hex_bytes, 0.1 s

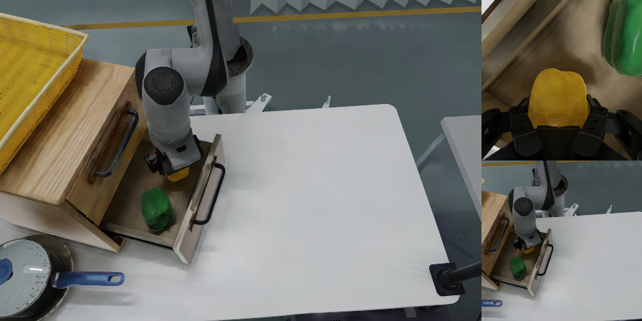R -188 776 409, -14 99 3, -86 -10 -51, 58. Camera 884, -2 88 48, 100 2 0

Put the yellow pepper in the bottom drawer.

800800800800800800B89
